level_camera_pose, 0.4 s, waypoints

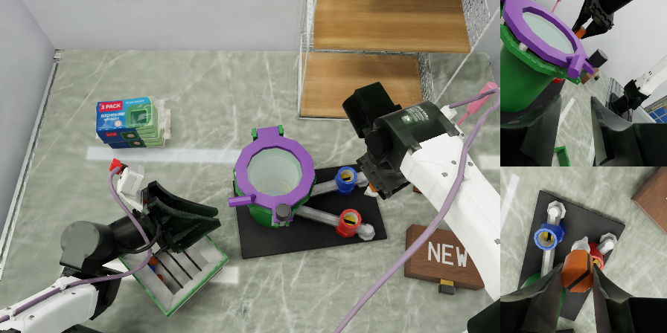R 218 702 303, 37 89 26, 49 5 -87, 30. L -89 675 229, 90 -13 41, 24 -64 -73, 31. Camera 869, -3 90 43, 100 3 0
R555675326537589526549505413030 L478669307590487541524436427031

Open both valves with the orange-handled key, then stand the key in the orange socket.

R594673342524588541586500449000 L478669307590487541524435427032
